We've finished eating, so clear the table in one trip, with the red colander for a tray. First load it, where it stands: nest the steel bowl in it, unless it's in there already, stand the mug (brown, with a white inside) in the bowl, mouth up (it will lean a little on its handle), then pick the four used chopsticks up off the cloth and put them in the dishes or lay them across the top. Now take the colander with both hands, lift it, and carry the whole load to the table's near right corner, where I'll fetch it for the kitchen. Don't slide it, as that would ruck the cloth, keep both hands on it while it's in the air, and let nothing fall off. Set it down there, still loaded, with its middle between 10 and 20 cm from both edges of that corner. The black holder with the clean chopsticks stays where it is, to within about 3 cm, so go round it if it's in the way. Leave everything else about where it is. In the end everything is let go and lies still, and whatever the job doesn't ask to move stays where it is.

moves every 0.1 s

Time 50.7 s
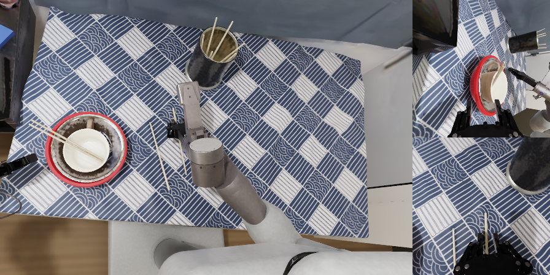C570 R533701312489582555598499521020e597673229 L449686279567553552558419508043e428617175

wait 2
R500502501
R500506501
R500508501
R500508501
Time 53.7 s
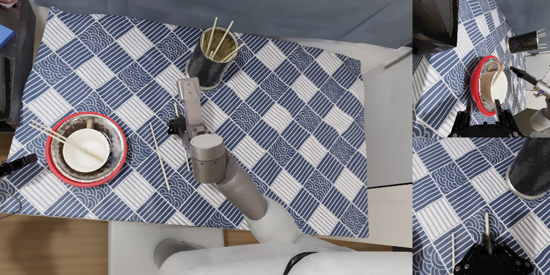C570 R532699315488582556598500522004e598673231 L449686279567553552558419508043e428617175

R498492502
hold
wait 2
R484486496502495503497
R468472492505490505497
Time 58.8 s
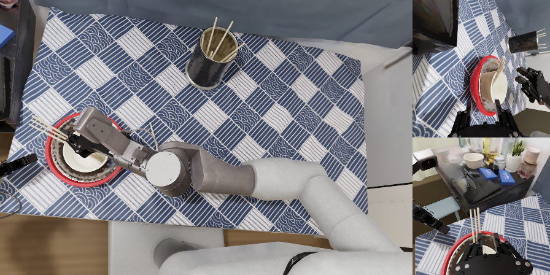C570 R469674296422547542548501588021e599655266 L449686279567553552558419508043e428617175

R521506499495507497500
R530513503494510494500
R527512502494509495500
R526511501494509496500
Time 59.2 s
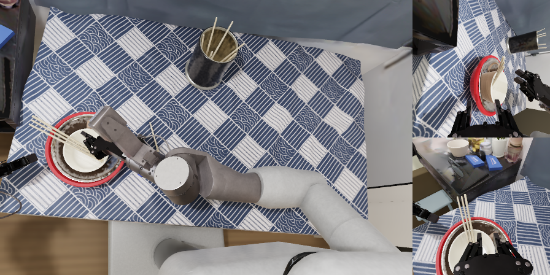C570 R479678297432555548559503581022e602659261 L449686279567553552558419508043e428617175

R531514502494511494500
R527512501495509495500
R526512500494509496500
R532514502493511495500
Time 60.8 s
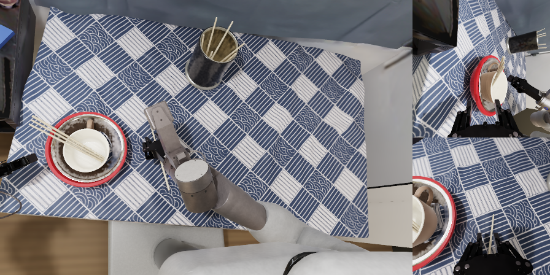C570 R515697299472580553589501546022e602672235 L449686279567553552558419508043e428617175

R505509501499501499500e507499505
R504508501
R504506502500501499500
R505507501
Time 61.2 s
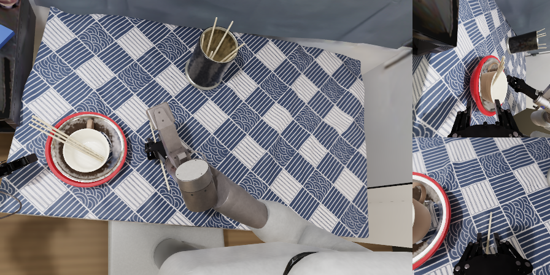C570 R517699299473581553589500545022e603672236 L449686279567553552558419508043e428617175

R504506501500502499500
R502505500
R500502500
hold
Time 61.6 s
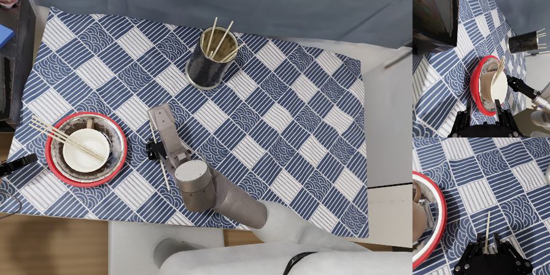C570 R518701299475581553590499543022e604672236 L449686279567553552558419508043e428617175

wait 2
R500503500
R500506501
R501508501499500500500
R501508502
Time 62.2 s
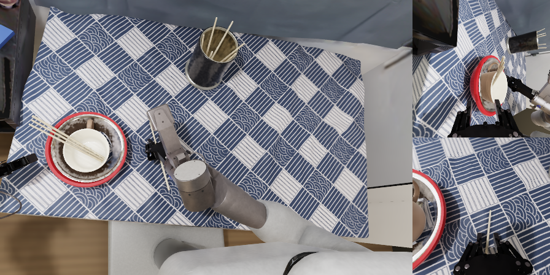C570 R517703299474581553590500543022e604672236 L449686279567553552558419508043e428617175

R501507502
R502507502
R501506501
R501505501
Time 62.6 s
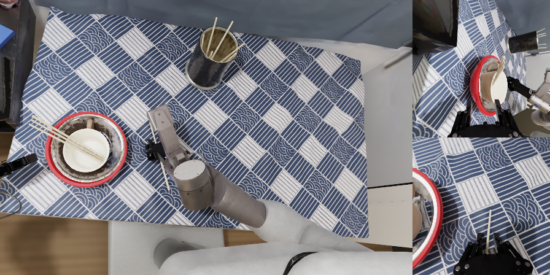C570 R518706299474581552590501543022e605672236 L449686279567553552558419508043e428617175

R501504501
R501504501
R501504501
R501504500
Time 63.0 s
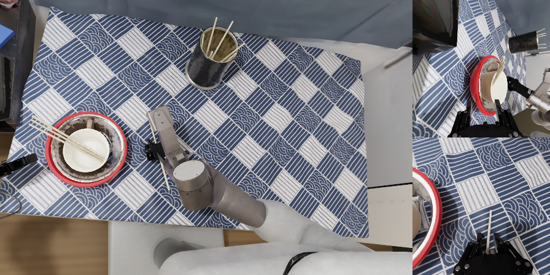C570 R517707300474581553590501543022e606672237 L449686279567553552558419508043e428617175

R500500500
hold
hold
hold
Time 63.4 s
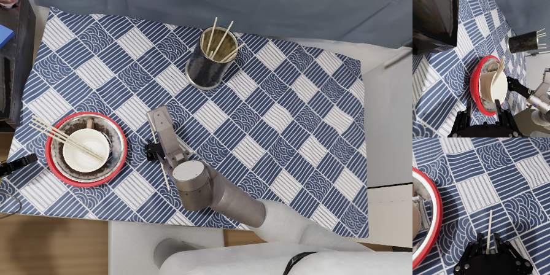C570 R517707299474581553590500543022e605672237 L449686279567553552558419508043e428617175

R500502501500500500488
R500503501500500500488
R501504500500500500483
R501504500500500500490
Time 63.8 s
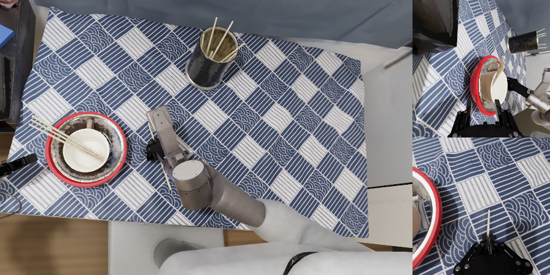C570 R517707300474581552590501543004e606672237 L449686279567553552558419508043e428617175

R501503500
R501502500
R501495501
R501487502
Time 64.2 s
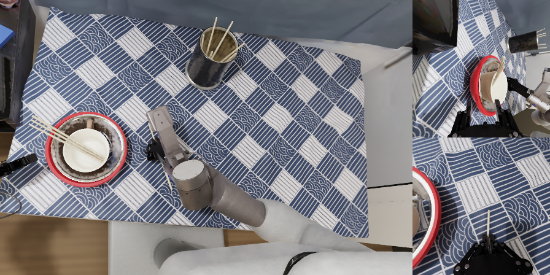C570 R518707300475581552590500543004e605672237 L449686279567553552558419508043e428617175

R498475505e487501495
R495468506e482500496
R495479503
R497492501
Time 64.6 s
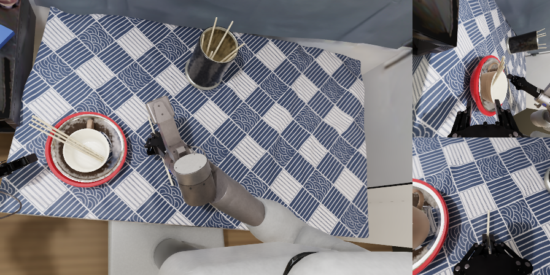C570 R517698301475581552590500543004e600672236 L449686279567553552558419508043e428617175

hold
hold
R488481501503496503498
R477463501506492506498
R470452501507491508498
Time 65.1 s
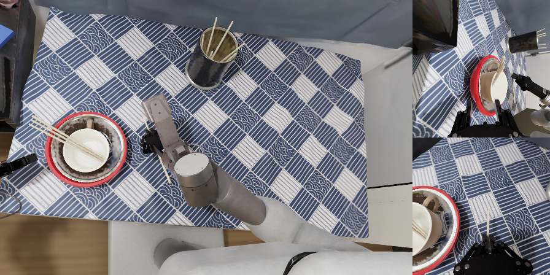C570 R511690302467577554587502549004e599671239 L449686279567553552558419508043e428617175

R470453500507491508498
R470453500507490508498e495489528
R471453500508490507498e497486533
R472452503509491507498
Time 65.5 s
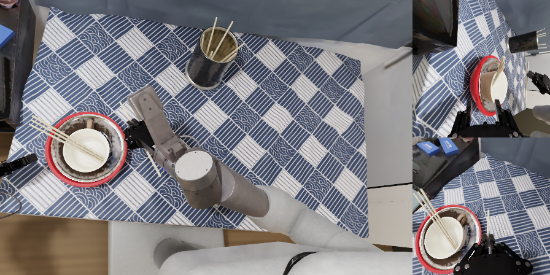C570 R499672302452568556579506561004e597667248 L449686279567553552558419508043e428617175

R470453501508490507498
R465460501508489508498e498478536
R461466501509489509498e502474541
R465481504511488508498
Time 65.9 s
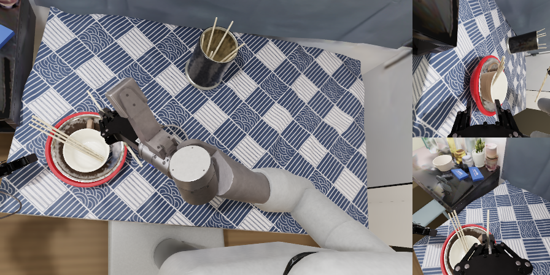C570 R486658301438557554569508572004e595660259 L449686279567553552558419508043e428617175

R466491503511487508498
R469504503510488507498
R467509502510488508498
R479510502506493504498
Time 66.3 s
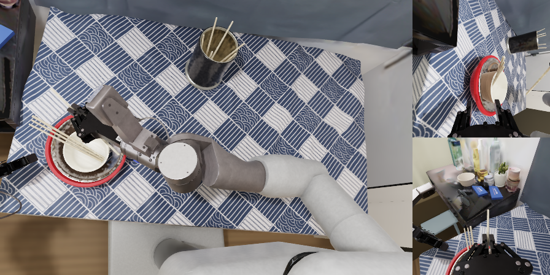C570 R471656301421539548554506584004e599654268 L449686279567553552558419508043e428617175

R480512502506493504498
R470510500508489508498e498490509
R480512500506492504498
R488520501504496502498
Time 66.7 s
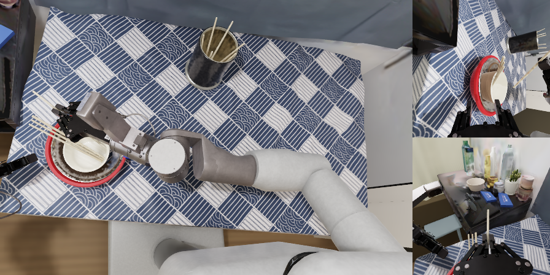C570 R462662302414529541543501590004e599651270 L449686279567553552558419508043e428617175

R488525498504496504498
R492526498502497501498
R498522498
R501517498
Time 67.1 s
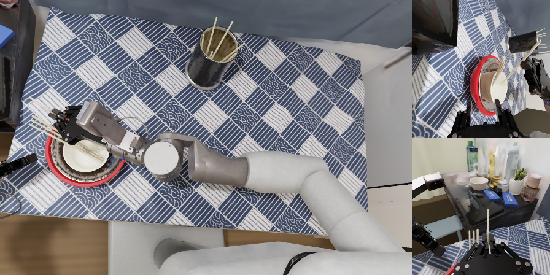C570 R460670302412526539540500591004e598652269 L449686279567553552558419508043e428617175

R503520497
R503516498
R502513498
R501509499
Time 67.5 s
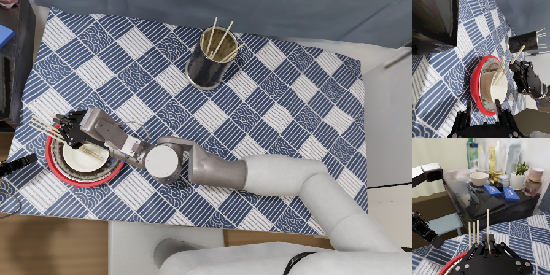C570 R460675301412526539540500591004e599654268 L449686279567553552558419508043e428617175

R500508499
R500507499
R500508498
R499508498
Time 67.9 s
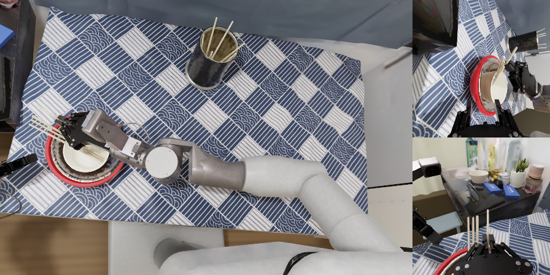C570 R461679302412526539541500591004e599654267 L449686279567553552558419508043e428617175

R499506498
R499502498500499500514
R500502499500499500513
R500501500500500500510
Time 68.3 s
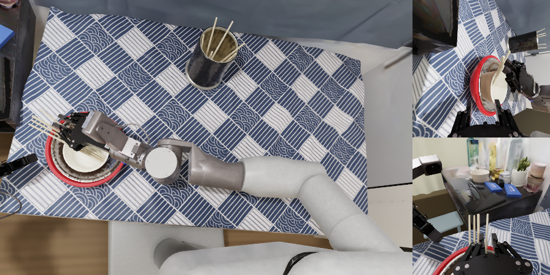C570 R460680301412526539540500592015e599654267 L449686279567553552558419508043e428617175

hold
hold
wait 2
R507487496497499494500 L502512504501500499500
R513475493495499488500 L504525508
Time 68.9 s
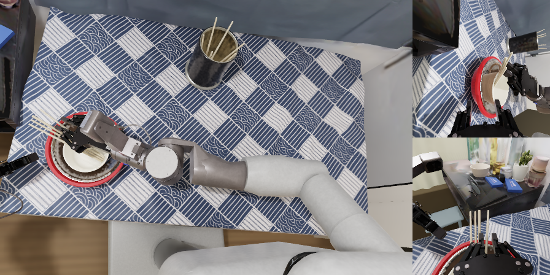C570 R463679300414534537540500592015e600654268 L449689280567552553557418508043e428617176

R511467497497499492500 L505525506
R512480498491502497521 L503512503
R517494499485506498521 L501502502
R520501498482507499513
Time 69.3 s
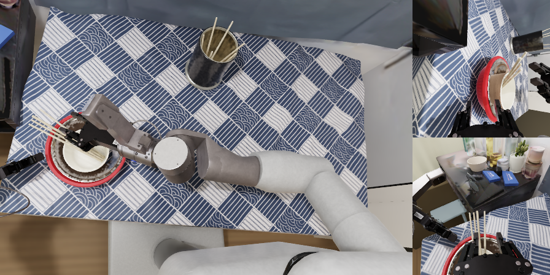C570 R468673298418545534544512589034e602653269 L450693281567552553557418508043e426617179

R521505497481506500500
R523507498481507500500
R523507499482507500500
R522507497482506500500
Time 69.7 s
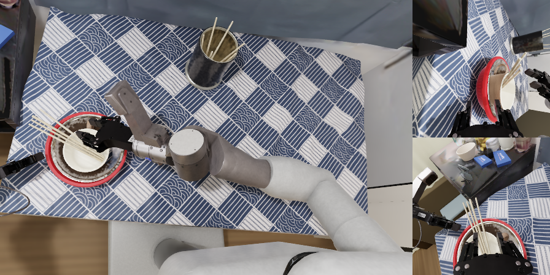C570 R477676297421554528551535578035e606658264 L450693282567552553557418508043e426617179

R523508498481507500500
R522507498481507500500
R522507498481507500500
R522507498482507500500
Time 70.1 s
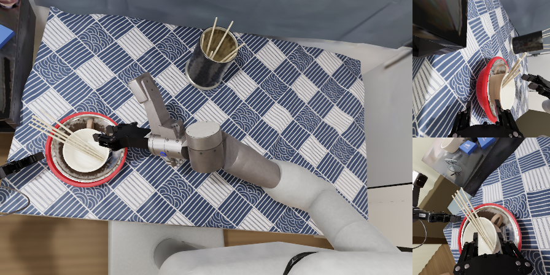C570 R486680295423561519558554561035e610662258 L450693282567552553557418508043e426617180

R523508498482507500500
R523508498481507499500
R523508499481507499500
R522507499482506500500
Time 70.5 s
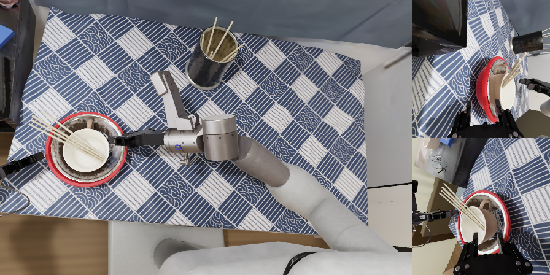C570 R494683293425565510563566541035e612664254 L450693282567552553557418508043e426617180

R522508499482506500500
R514505501490504500500
R512505502491505499500
R513504499489505499500
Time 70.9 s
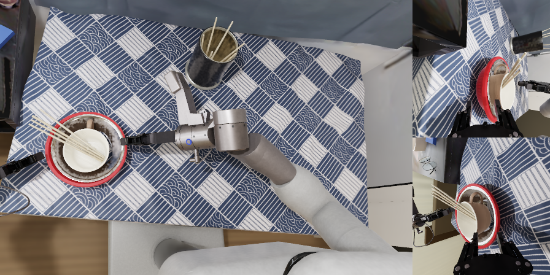C570 R501685292425567501565573522035e615665252 L450693282567552553557418508043e426617180

R514505500489504500500
R509504501493503500500
R504506502496502499500
R500506500496502500500e504497505
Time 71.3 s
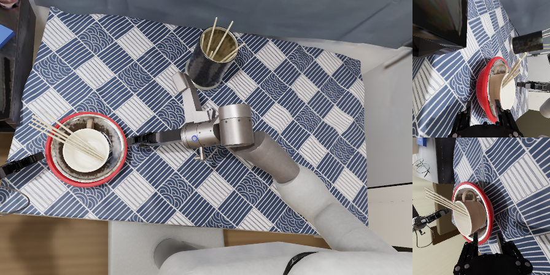C570 R504687292425567498566574512035e616666251 L450693282567552553557418508043e426617180

R499507499495502500500e504497505
R500508500496501499500
R500507500496501500500
R499506500496502500500
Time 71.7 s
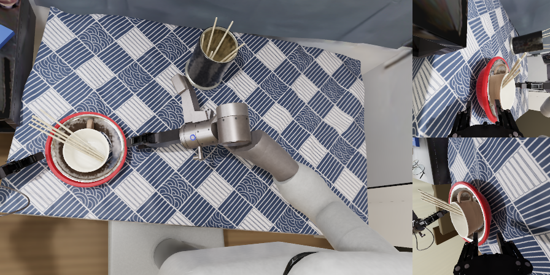C570 R504690291426567495566574506035e617665252 L450693282567552553557418508043e426617180

R499503500
hold
hold
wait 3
R493506499 L506506504500500499500
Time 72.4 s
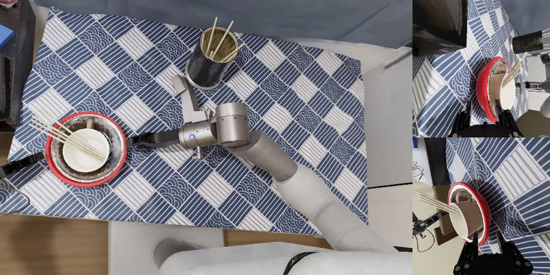C570 R503691292426567495566575505035e616665252 L450694282567552553557418508043e426617180

R486512499 L512511509
R483515497 L515513510
R483514497 L515511511
R486512497 L513509509
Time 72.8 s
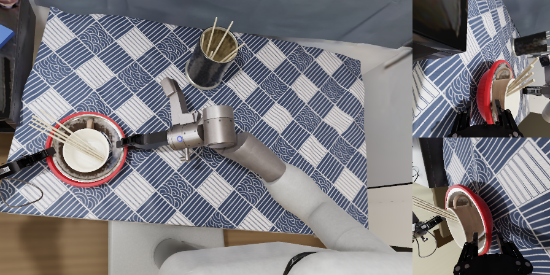C570 R497696291426567495566575504035e612666252 L455698286567551553556418508043e424618185

R489510497 L511507507
R494505499500500500466 L507502503500501500460
R497501499500500500466 L505499501500501500460
R499500500501499500478e503497505 L501500499499500500470
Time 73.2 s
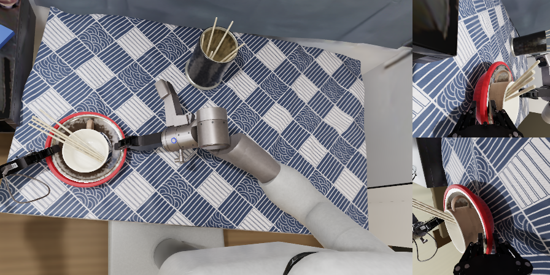C570 R495698291426567495566575505018e610666252 L458698288568551553556417507026e423618187

R500500500501500500483e504497505 L499502498499500500474
R500496500500500500484 L500498498499500500474
R500492500500500500484 L500494498499500500474
R500484502 L500487499
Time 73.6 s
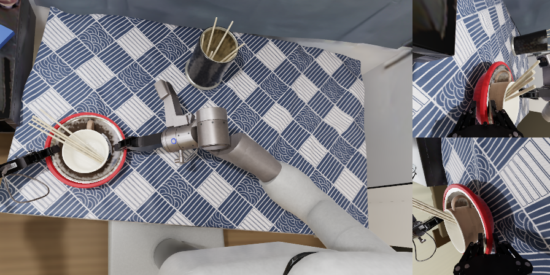C570 R495697290426567494567574504018e611665253 L458697288568552551557418508026e423617187

R500479503 L499482500
R499477503 L499479500
R499476503 L499479500e507506486
R499484503e503494510 L499487500
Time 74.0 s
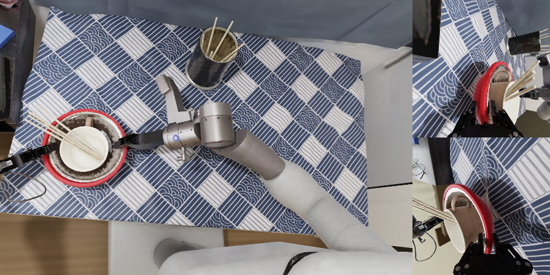C570 R495690290426567494567574504018e610664254 L458690287568552551557418508026e425618182

R499492504e504495508 L499495501
R500497503
R500497502
R500497502
R500497502
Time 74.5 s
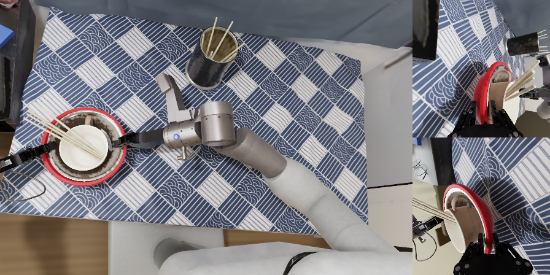C570 R495689290426567494567574505017e611663256 L458689288568552552556418508026e425619182

R500498502
R500498502
R500499501
hold
R505500497500499500490 L504501494500498500490
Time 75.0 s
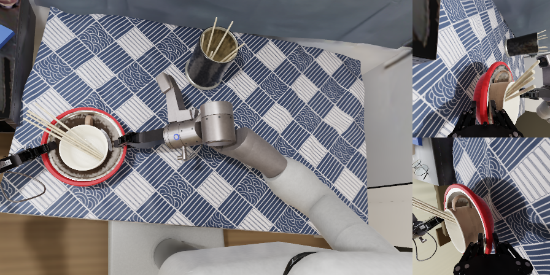C570 R495688290426567494567574505018e612663256 L459689288568551552556418508026e426619180

R509501493500498500490 L509502488500497500490
R518503488500495500490 L518504481500495500490
R524504486500494500490 L525505477500494500490
R517503491500496500490 L517503484500496500490
